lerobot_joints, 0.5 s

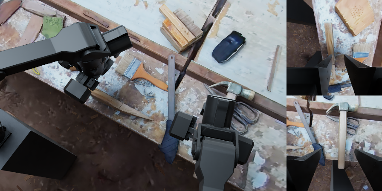R joints 22 86 76 -59 6 10, 320 -199 169, 37 4 -93, 19 -98 4, 72. L joints -30 105 88 -73 0 -121, 294 135 114, 1 0 -100, 100 1 1, 25. Camera 105 -142 1040, 22 15 -96, 56 -83 0
{"right_j1.pos": 21.9, "right_j2.pos": 86.4, "right_j3.pos": 76.4, "right_j4.pos": -59.3, "right_j5.pos": 5.7, "right_j6.pos": 9.7, "right_grip.pos": 84, "left_j1.pos": -30.3, "left_j2.pos": 104.8, "left_j3.pos": 87.8, "left_j4.pos": -72.6, "left_j5.pos": 0.2, "left_j6.pos": -121.2, "left_grip.pos": 29}

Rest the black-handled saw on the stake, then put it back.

{"right_j1.pos": 32.8, "right_j2.pos": 109.7, "right_j3.pos": 82.1, "right_j4.pos": -62.4, "right_j5.pos": 0.2, "right_j6.pos": 13.8, "right_grip.pos": 88, "left_j1.pos": -23.8, "left_j2.pos": 104.1, "left_j3.pos": 91.4, "left_j4.pos": -77.0, "left_j5.pos": 0.2, "left_j6.pos": -108.5, "left_grip.pos": 13}
